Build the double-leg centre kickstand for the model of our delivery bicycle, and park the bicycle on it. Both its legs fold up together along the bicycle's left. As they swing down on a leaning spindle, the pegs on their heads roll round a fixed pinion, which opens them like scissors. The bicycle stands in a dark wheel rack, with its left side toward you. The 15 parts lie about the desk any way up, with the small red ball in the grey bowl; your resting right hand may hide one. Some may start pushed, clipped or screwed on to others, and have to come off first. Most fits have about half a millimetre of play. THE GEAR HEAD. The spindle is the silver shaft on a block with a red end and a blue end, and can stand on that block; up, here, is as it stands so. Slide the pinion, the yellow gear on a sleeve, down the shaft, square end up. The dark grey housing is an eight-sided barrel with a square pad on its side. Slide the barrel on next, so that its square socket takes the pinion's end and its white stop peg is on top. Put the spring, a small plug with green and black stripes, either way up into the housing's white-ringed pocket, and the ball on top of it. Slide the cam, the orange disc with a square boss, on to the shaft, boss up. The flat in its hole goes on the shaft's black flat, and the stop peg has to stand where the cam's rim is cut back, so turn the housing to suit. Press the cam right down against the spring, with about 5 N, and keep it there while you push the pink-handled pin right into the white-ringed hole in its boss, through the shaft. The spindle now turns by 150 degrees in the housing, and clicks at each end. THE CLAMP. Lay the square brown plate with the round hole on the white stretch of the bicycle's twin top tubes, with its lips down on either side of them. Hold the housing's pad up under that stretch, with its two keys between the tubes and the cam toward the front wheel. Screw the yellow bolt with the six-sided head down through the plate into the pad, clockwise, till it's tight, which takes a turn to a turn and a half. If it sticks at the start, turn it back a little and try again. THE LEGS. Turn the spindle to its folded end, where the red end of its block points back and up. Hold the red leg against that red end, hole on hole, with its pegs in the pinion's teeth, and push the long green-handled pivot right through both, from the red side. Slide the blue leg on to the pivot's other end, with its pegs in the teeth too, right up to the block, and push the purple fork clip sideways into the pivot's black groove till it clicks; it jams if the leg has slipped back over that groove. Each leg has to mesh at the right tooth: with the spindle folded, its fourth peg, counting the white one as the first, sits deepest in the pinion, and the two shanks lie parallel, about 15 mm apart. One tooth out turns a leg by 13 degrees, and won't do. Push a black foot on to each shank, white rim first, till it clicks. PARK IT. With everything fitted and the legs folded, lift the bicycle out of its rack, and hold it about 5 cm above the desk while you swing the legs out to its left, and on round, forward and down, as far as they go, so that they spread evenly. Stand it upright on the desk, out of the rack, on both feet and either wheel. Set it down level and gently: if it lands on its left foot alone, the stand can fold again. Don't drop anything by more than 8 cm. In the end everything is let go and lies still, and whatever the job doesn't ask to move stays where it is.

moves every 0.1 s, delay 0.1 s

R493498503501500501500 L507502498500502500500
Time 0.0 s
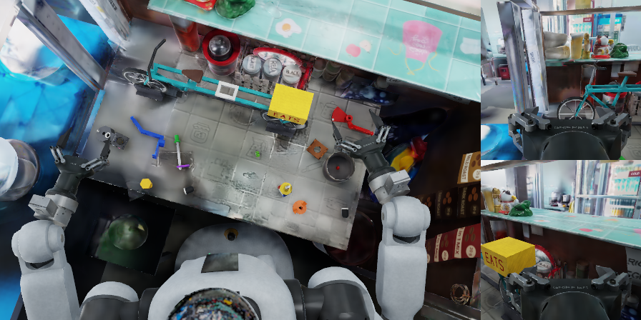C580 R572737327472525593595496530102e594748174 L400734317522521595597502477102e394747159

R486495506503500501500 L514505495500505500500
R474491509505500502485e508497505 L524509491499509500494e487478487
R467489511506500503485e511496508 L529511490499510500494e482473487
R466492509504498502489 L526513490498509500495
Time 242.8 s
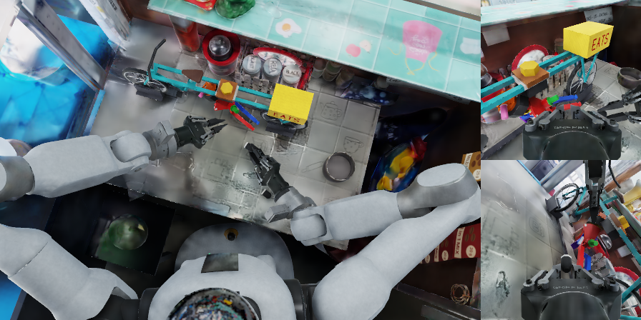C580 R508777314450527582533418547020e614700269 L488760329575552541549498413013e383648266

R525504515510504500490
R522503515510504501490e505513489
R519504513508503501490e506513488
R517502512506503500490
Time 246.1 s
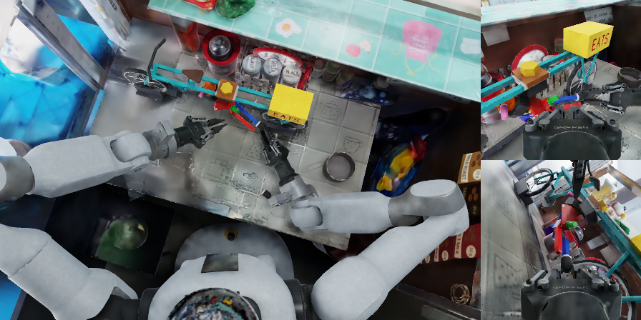C580 R516778330458503591540411522020e615715262 L488760329575552541549498413013e383648266

R497499504
R496499504499500501490
R495498504498500501490
R495497505497500500490
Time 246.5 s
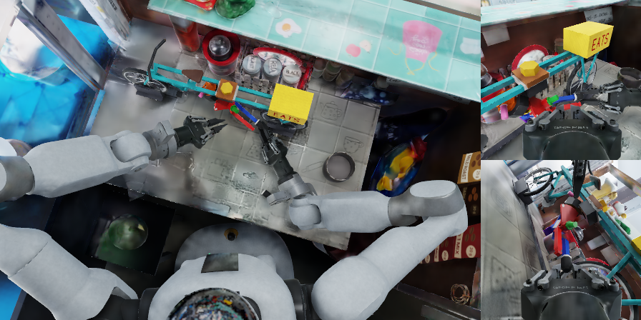C580 R515778331459504591540411522020e615715262 L488760329575552541549498413013e383648266

R493495504497499499490
R493493504498498498490
R495494503500501501490
R495494502501505503490
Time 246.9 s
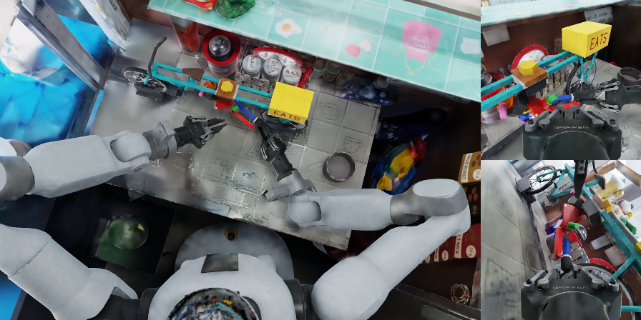C580 R514777333459508591538411525020e615714263 L488760329575552541549498413013e383648266

R493496500503502505490
R495498499504498506490
R497498500503496503490e503503494
R498499500501494500490e506496493
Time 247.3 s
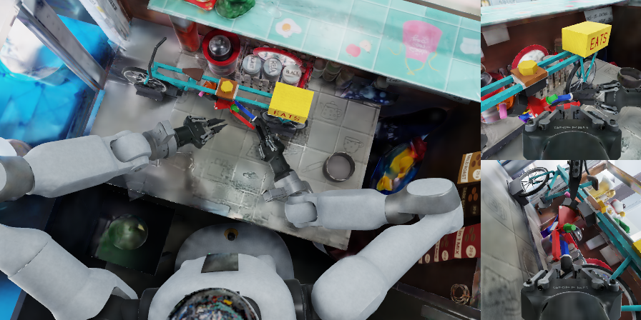C580 R513776333460503591543412522020e614717263 L488760329575552541549498413013e383648266

R499498500499498499490
R500497501499502499490
R497497499
R496497499
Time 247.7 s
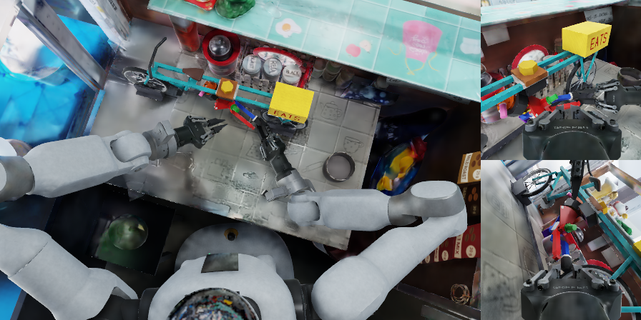C580 R513777334458505591541412523020e615716262 L488760329575552541549498413013e383648266

R497498499
R497497499
R497497499
R497498500
R498498500
R498498500
R498498500
R498498500
R498498500
R498498500
R498498500
R498498500
R498498500
R498498500
R498498500500500500514
R498498500500500500505
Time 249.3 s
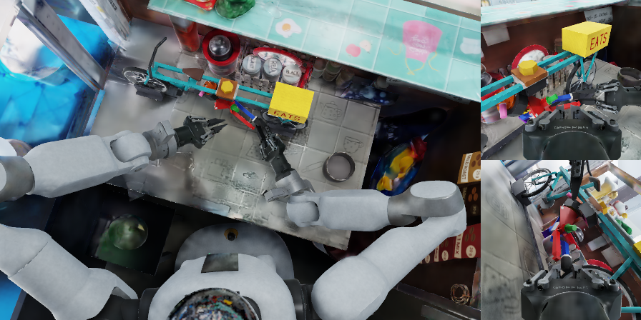C580 R513776333459505591541412523020e615716262 L488760329575552541549498413013e383648266

hold
R503502500
R503502500
R502502500
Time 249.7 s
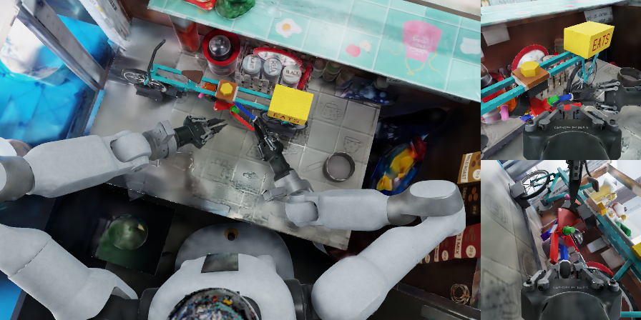C580 R512775333458504591542412523024e615716262 L488760329575552541549498413013e383648266

R502502500
R504502496
R506502492
R504498484498500499500
R501495478496500498500
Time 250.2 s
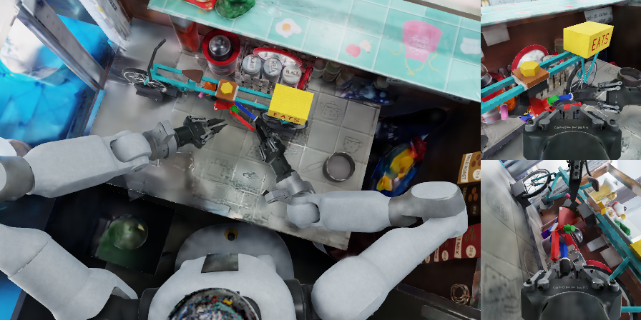C580 R514776331459505591541412523024e616715261 L488760329575552541549498413013e383648266

R492488479491500495500
R485482483488501493500
R483474490486500494500
R486475494485499495500
